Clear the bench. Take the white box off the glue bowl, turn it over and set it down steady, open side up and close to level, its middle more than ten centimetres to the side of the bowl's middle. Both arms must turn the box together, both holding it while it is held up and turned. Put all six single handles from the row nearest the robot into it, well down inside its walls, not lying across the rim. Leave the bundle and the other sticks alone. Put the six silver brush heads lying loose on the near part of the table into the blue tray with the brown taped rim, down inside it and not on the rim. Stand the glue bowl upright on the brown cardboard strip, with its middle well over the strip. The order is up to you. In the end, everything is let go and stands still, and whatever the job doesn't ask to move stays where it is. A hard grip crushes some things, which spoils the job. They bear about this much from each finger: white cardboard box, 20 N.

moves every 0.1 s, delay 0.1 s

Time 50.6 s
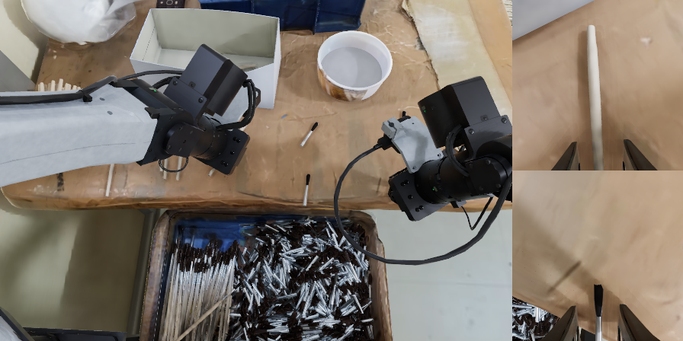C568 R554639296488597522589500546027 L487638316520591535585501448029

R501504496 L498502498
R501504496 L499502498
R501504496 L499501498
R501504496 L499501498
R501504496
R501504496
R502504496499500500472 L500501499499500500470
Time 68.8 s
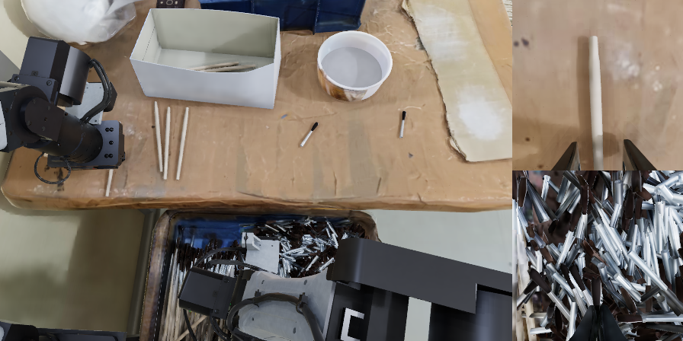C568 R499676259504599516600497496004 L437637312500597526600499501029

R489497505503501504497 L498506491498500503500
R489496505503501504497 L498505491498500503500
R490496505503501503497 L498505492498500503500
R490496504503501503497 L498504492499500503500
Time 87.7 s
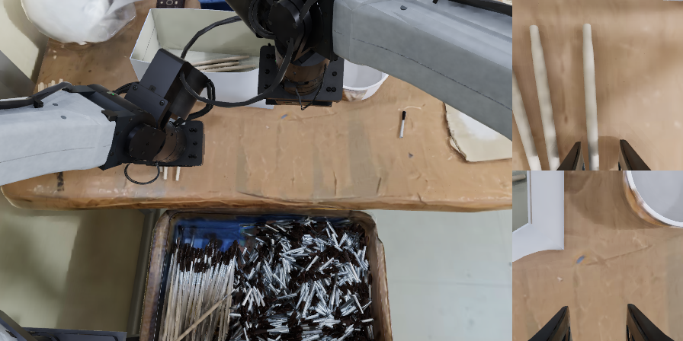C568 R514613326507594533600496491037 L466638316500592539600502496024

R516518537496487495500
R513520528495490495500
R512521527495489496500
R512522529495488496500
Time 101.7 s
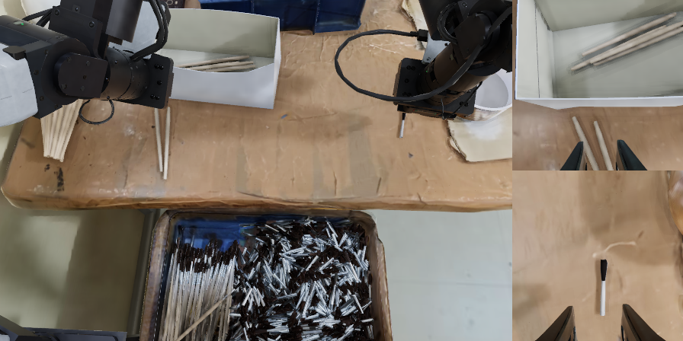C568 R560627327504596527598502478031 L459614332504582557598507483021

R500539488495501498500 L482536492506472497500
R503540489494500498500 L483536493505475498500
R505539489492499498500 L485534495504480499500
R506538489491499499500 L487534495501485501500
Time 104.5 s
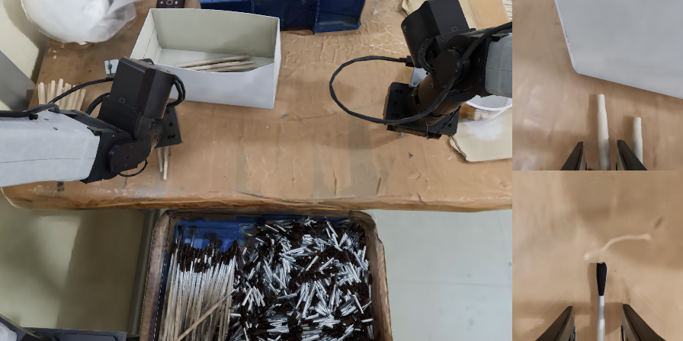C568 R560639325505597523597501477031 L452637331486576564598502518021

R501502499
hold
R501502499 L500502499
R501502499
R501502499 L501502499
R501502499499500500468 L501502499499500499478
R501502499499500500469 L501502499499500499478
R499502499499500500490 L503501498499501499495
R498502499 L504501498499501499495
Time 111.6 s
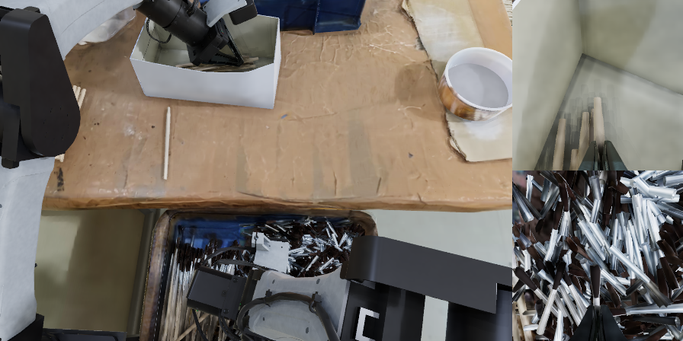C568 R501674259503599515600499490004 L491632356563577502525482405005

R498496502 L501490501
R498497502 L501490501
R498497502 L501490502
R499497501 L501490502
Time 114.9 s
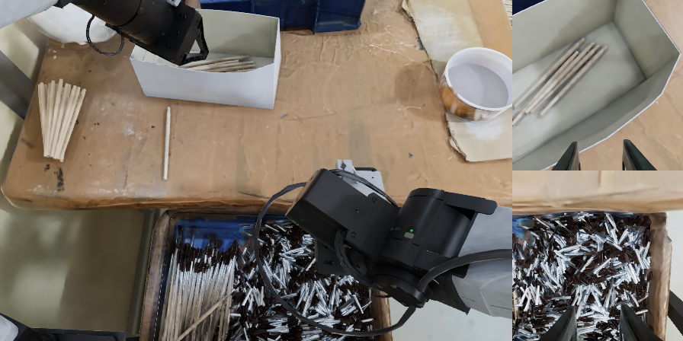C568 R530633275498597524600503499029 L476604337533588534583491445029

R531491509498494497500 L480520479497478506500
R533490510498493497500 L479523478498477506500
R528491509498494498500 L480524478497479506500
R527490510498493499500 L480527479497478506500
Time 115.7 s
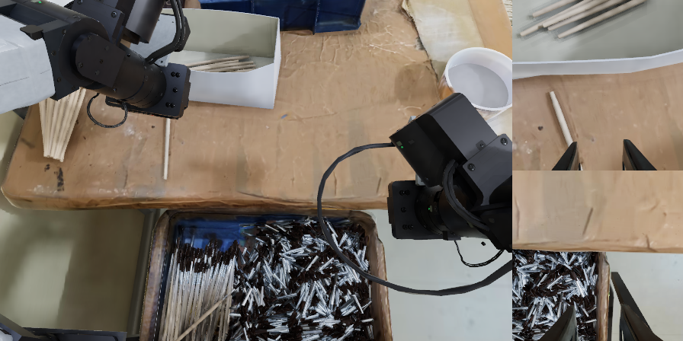C568 R550622284500596527600499503029 L467617324513591539598496479029

R520484515500493502500 L479531480499479506500
R520482516501492502500 L481533483499481506500
R521482516501491502500 L483532487500483505500
R519484515501492502500 L484530487500486505500
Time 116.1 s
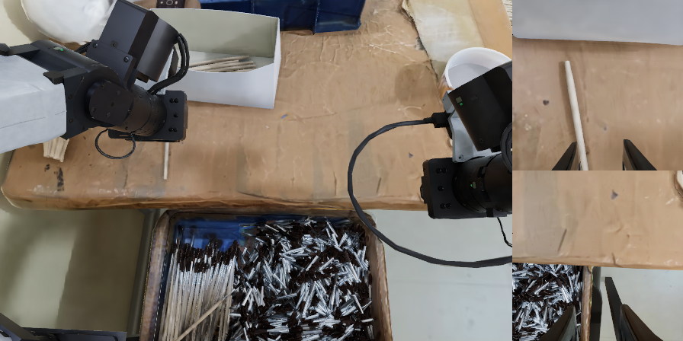C568 R559616289499596529600499505029 L463625320503592540600498496029

R516485514501492503500 L486528489499490505500
R514487512501492503500 L489526492498493505500
R512488511501493503500 L491526493498495505500
R509490509500493503500 L491527493497496505500
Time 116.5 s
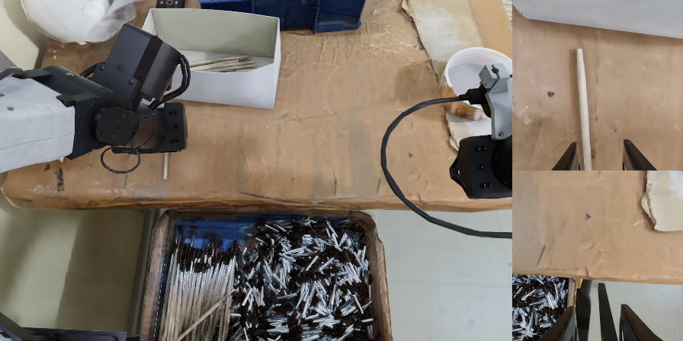C568 R567611293499595532600498508029 L462629319501591542600498504029

R507492508500494503500 L490527492496497506500
R505494508500495503500 L490525493495497506500
R504496507500496503500 L490523494496498505500
R503496506499496503500 L490522495496498505500
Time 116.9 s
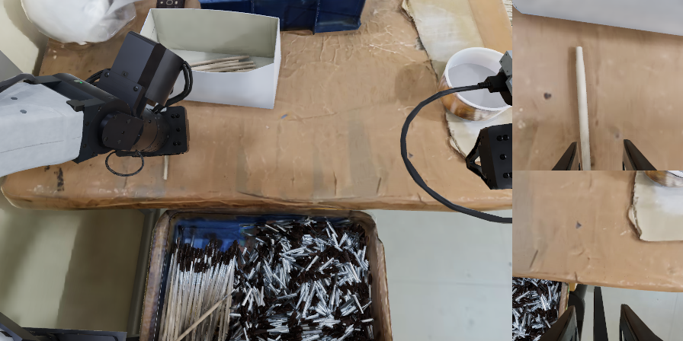C568 R570607295498594533599498512029 L462632319500591542600498504029

R503497506499497503500 L490521495496498505500
R504497507499497503500 L490523494495498505500
R503499506499497503500 L490521494495498505500
R501500505498497503500 L490519494496498505500
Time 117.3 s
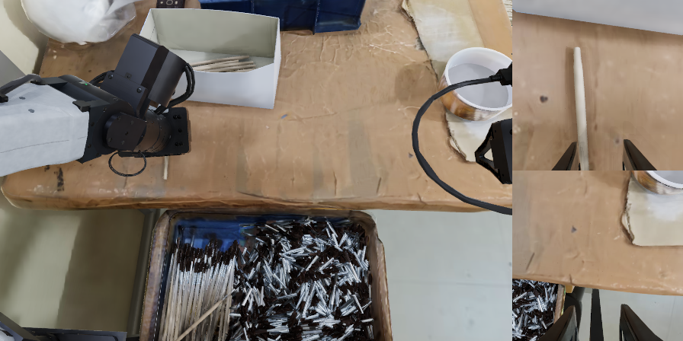C568 R572605296497594534599498513029 L462634319500591542600498504029

R498502503498498503500 L490518494496498504500
R497503503498498503500 L490517494496498504500
R498504503498499503500 L490517494496498504500
R497504503498499503500 L490518494496498505500
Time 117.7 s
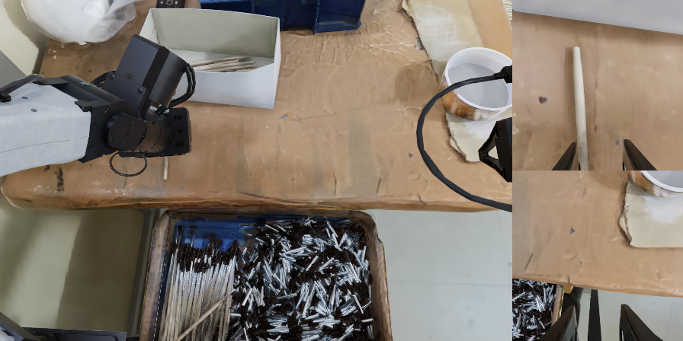C568 R573605297497594535599498514029 L462634319500591542600498504029

R498503503498499502500 L490515494497498504500
R498502503 L492509497498498503500
R499500502 L495502500
L496502499
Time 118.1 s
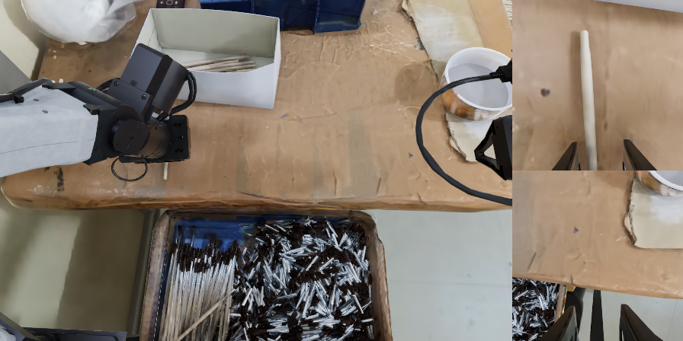C568 R572606297495594533599500515029 L460638318497592539600501505029

L497502499
L497502499
L498502498
L498502498
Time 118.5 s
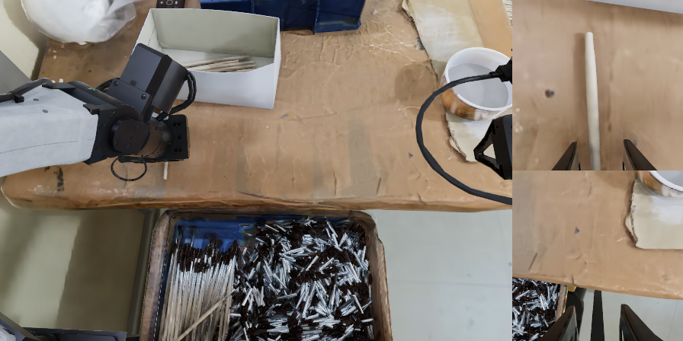C568 R572606297494594533599501515029 L460638318496592539600502505029

L499502498
L499502498
L499502498
L499502498
L499502498
L499502498
L499502499
L499502499
L499502499500500500471
L499501499500500500471
L502502498499501499491
L503501498499501499495
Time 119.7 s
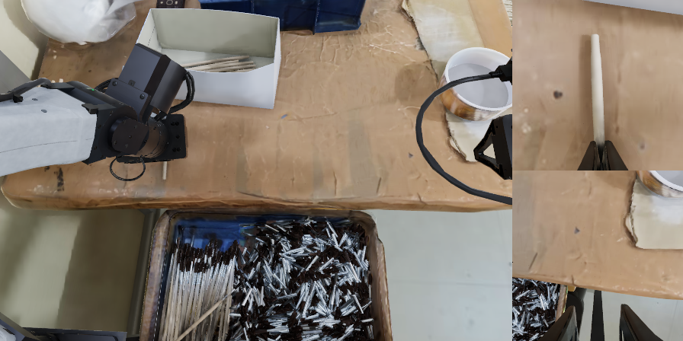C568 R572606297494594533599501515030 L459638318495592540600503507006

L503501498499501499495
L503501498499501499495
L506482498502503498495
L508462499504504496495
L507446492504509497495
L511434493506515496495
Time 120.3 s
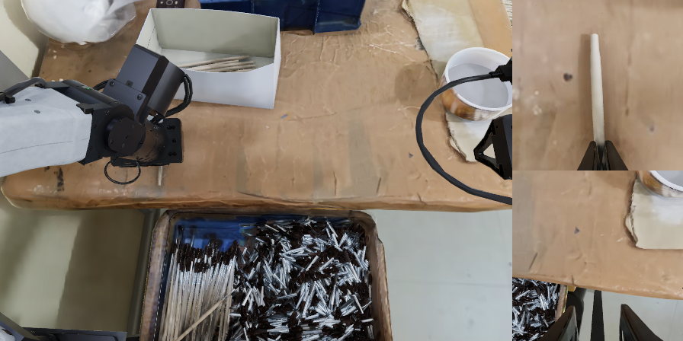C568 R572606297494594533599501515030 L456637314492593535600506506006

L516426501508522495495
L519424506508527494495
L521428514507530495495
L521432519507532495495
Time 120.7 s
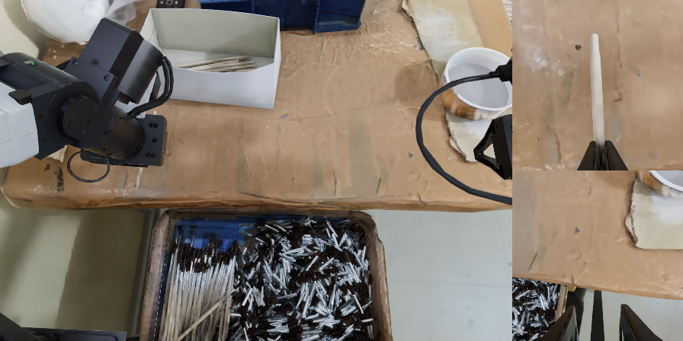C568 R572606297494594533599501515030 L455622309496595531599507490006

L524437527506533495495
L525443531506533496495
L527450538505534496495
L526456539505534496495
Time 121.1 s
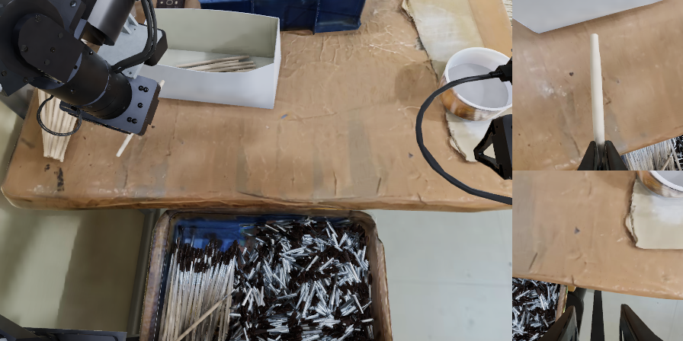C568 R572606297494594533599501515030 L458608315504596529593507465006

L526457543506534496495
L527458543506534495495
L527461544507534495495
L527464544508534495495
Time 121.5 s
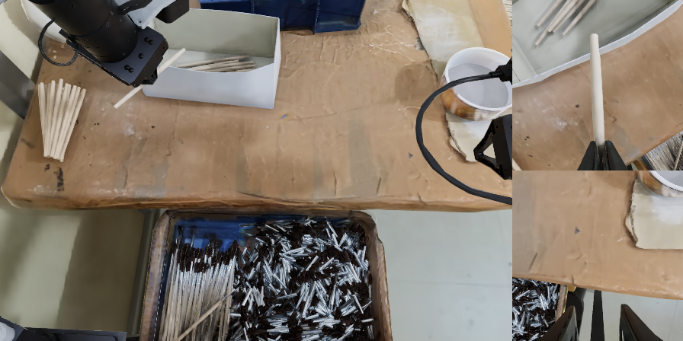C568 R572606297494594533599501515030 L463601327511597522580505441006

L527469543509534494495
L527472542509534494495
L525481539509534494495
L525488538510534493495
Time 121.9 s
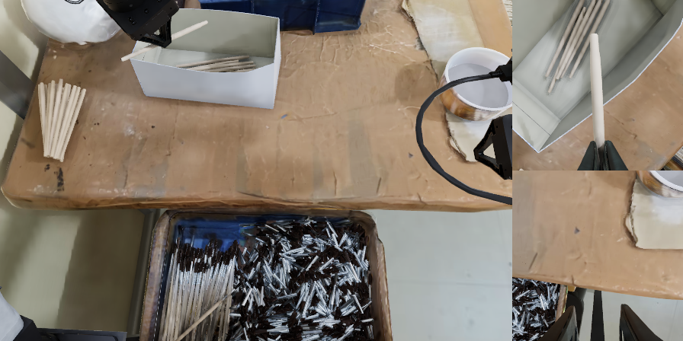C568 R572606297494594533599501515030 L467599339517597517561503421006

L524499533511533493495
L523507529511532492495
L520503521510526493495
L520505521510522492495
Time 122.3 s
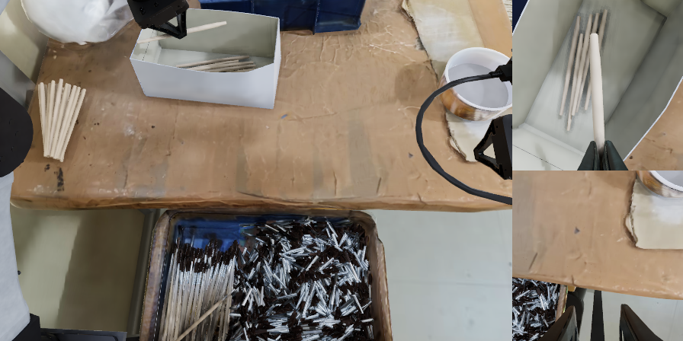C568 R572606297494594533599501515030 L471606348523597512538502407006

L520507521511520492495
L520511521511518491495
L518519516508517492495
L515523510505515493495
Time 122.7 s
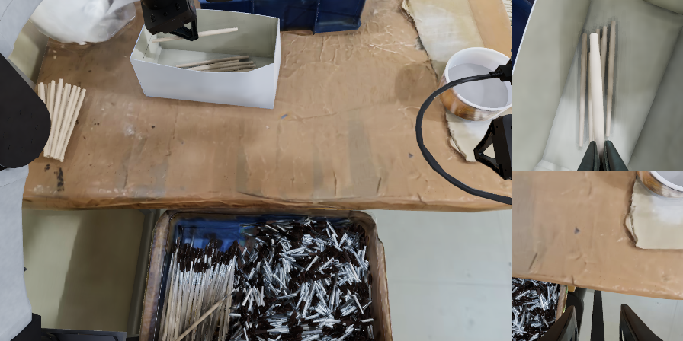C568 R572606297494594533599501515030 L473614354528595514523508403006

L514522508504513494495
L514512506504511494495
L514506506505510494495
L514502506506508494495
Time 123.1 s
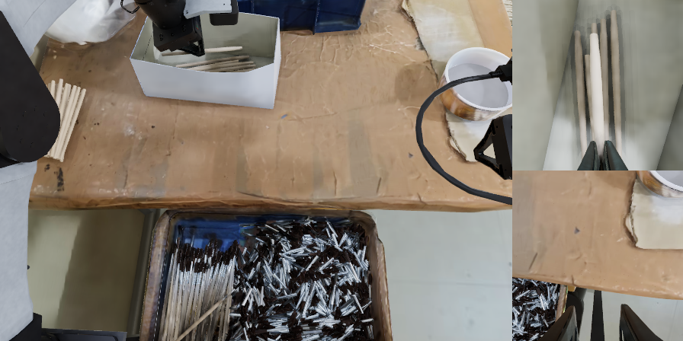C568 R572606297494594533599501515030 L474625355530595511515507401006

L513501505505508494495
L512500504504507494495
L513497506505507494495
L512497506504506494495
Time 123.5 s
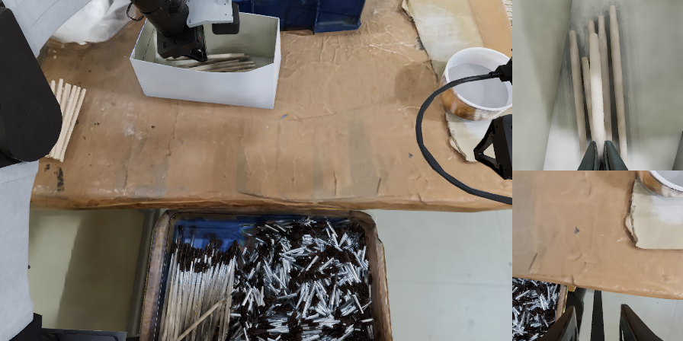C568 R572606297494594533599501515030 L475629356532594511512508401006

L512498505504506494495
L512498506504506494495
L512495505505505494495
L512492505505505494495
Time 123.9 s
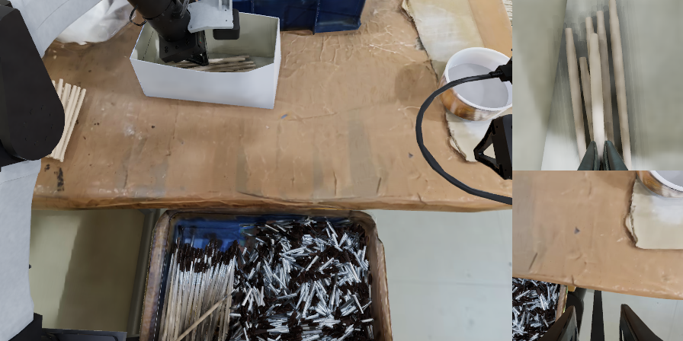C568 R572606297494594533599501515030 L475632356532594511510508401006

L512489505504505495495
L512485506505505494495
L512485507505504494495
L512484506505504494495
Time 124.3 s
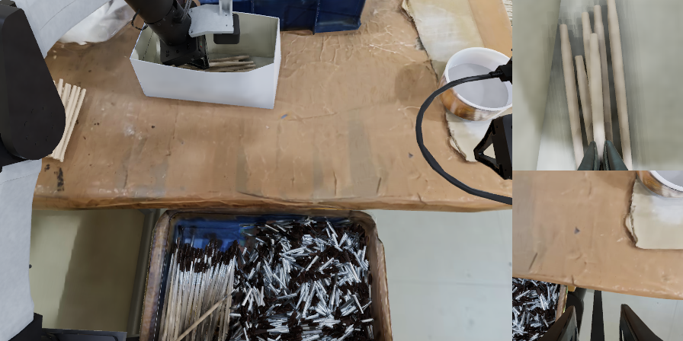C568 R572606297494594533599501515030 L475634356533594510509507401006

L511484507505504495495
L509485506505503496495
L507487506504502498495
L504490503503501499495
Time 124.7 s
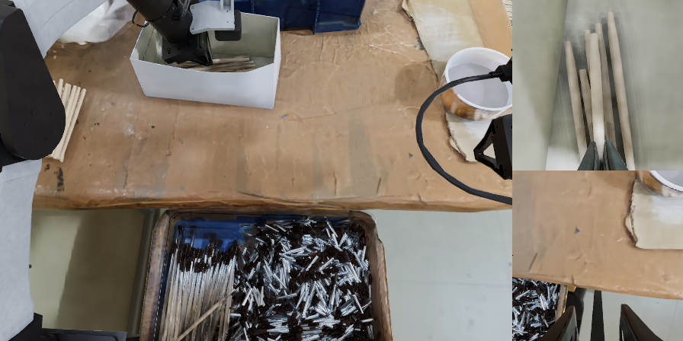C568 R572606297494594533599501515030 L477633356537592511507509401006

L503492502
L501496500
L501496500
L500496500
L500496501
L500496500
L500496501
L500496501
L500496500
L500496500
L500497500
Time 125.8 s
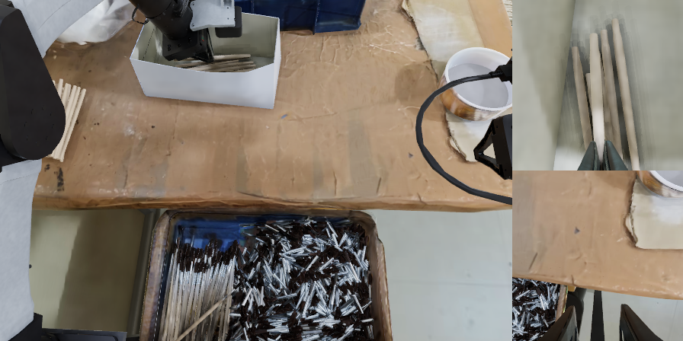C568 R572606297494594533599501515030 L477631357537592512507510401006

L500498500
hold
hold
hold
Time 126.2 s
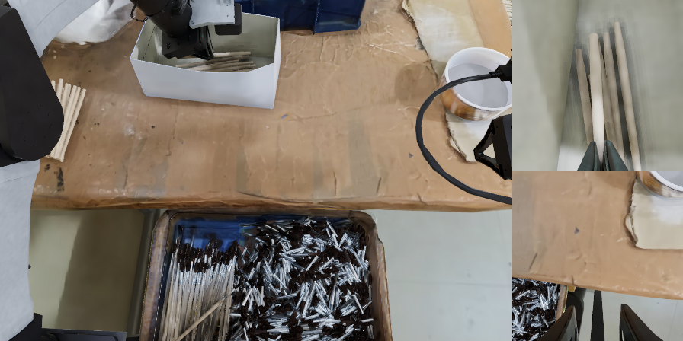C568 R572606297494594533599501515030 L477630358537592513507511401006

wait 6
L500500499499500500529
L500498499499500500529
L503486500500498501518
L507473501502497501500
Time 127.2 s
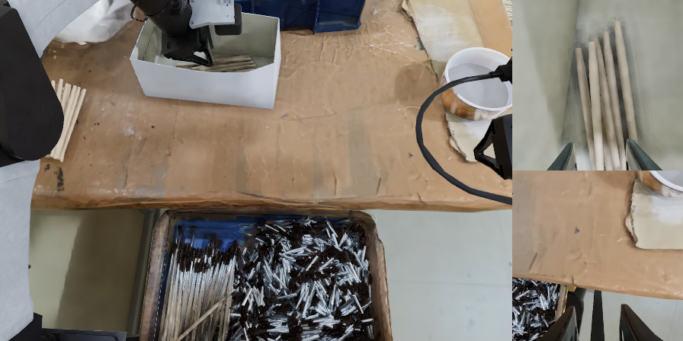C568 R572606297494594533599501515030 L477630357537592513507511401033

L503458496505492502500
L497447488507488502500
L484446475507484502500
L475454469507481502500
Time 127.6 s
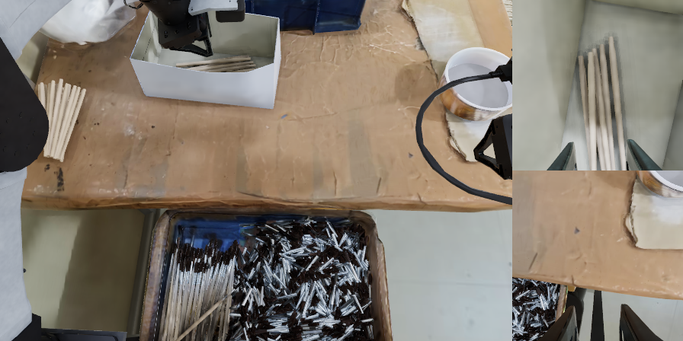C568 R572606297494594533599501515030 L478617354534592520512516402033

L469469463505480503500
L467479461504480503500
L474489470502484502500
L481496481500488502500
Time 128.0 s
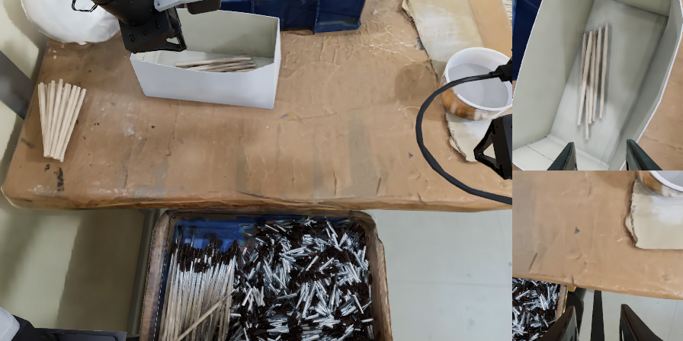C568 R572606297494594533599501515030 L469603342529589535528526408033

L488502491499491502500
L490507493498493502500
L491506494499494501500
L492503494500495501500
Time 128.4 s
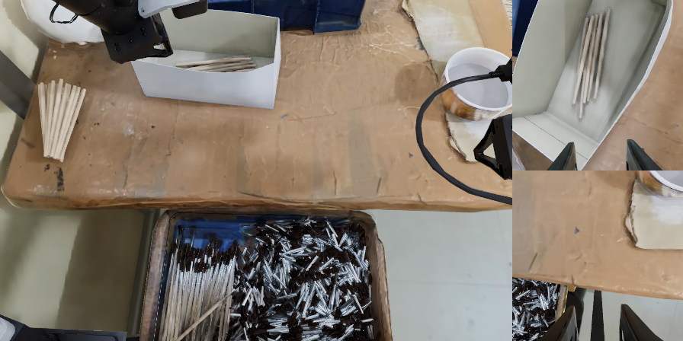C568 R572606297494594533599501515030 L466601338525589538535528411033

L493501494500496501500
L493502495499496501500
L495504497499497501500
L496507498498497501500
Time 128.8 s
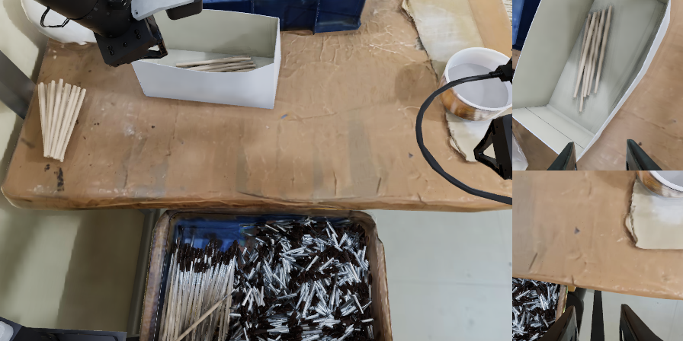C568 R572606297494594533599501515030 L464599337524588540537530412033

L496508498498498501500
L497508499498498500500
L497507499
L497506500
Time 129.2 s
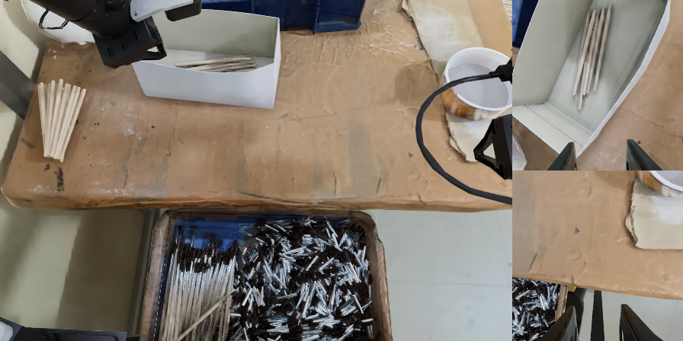C568 R572606297494594533599501515030 L464599336523589540538530412033

L498505500
L499504500
L499504500
L499503500
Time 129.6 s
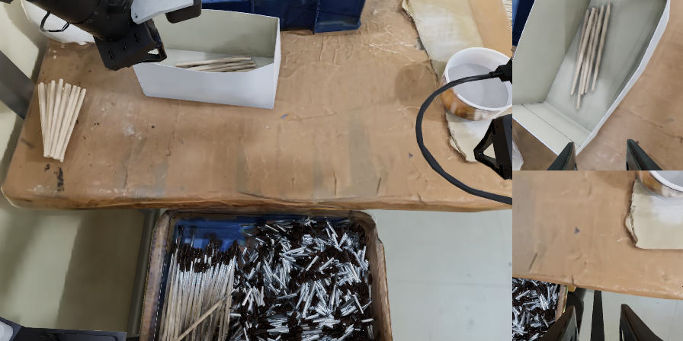C568 R572606297494594533599501515030 L464600336523589540539529412033

L499502500
hold
hold
hold
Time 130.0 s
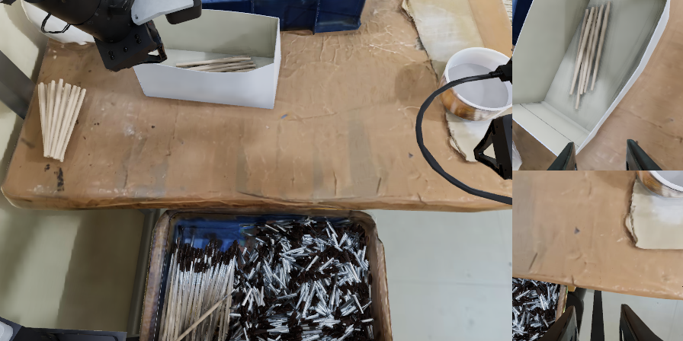C568 R572606297494594533599501515030 L464600336523589539539529412033

hold
hold
hold
hold
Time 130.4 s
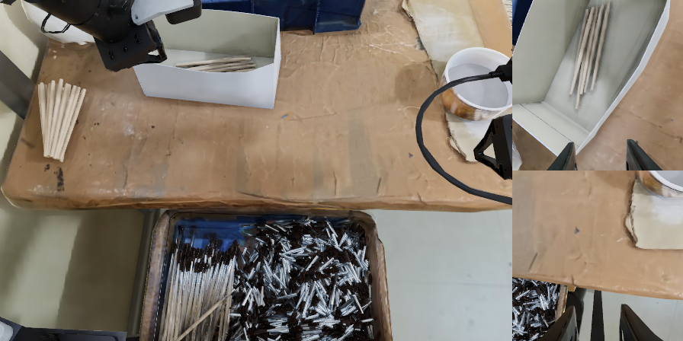C568 R572606297494594533599501515030 L464600336523589539539529412033

hold
hold
hold
hold
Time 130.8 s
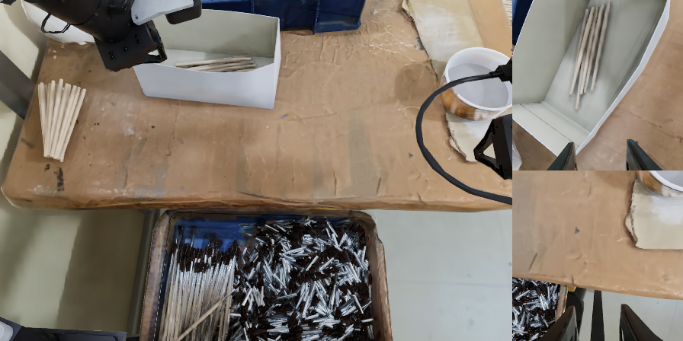C568 R572606297494594533599501515030 L464600336523589539539529412033

done
